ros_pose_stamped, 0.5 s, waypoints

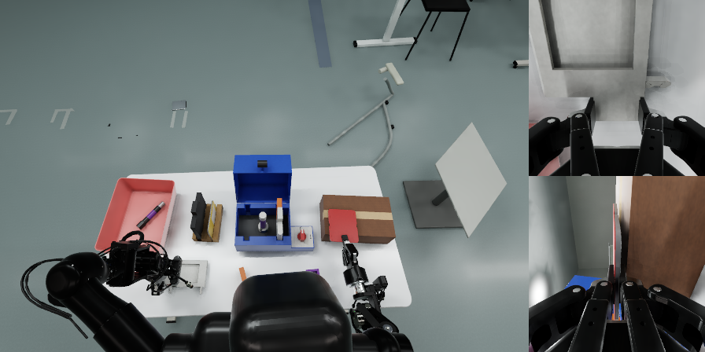R 353 -290 102, 99 8 -8, -8 -1 -100, 6. L 250 377 21, 0 9 -100, -100 6 0, 45. Camera 32 2 1157, 49 -1 -87, -3 -100 -1
right_pose: {position: {x: 0.3526, y: -0.2896, z: 0.1021}, orientation: {x: -0.541, y: 0.499, z: -0.459, w: 0.498}}
right_gripper: {position: 0.0059}
left_pose: {position: {x: 0.2495, y: 0.3766, z: 0.0211}, orientation: {x: -0.686, y: 0.726, z: 0.031, w: 0.032}}
left_gripper: {position: 0.0447}

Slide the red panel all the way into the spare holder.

right_pose: {position: {x: 0.3519, y: -0.2900, z: 0.1389}, orientation: {x: -0.541, y: 0.498, z: -0.459, w: 0.499}}
right_gripper: {position: 0.0000}
left_pose: {position: {x: 0.2674, y: 0.3350, z: 0.0936}, orientation: {x: -0.704, y: 0.709, z: -0.029, w: 0.024}}
left_gripper: {position: 0.0000}
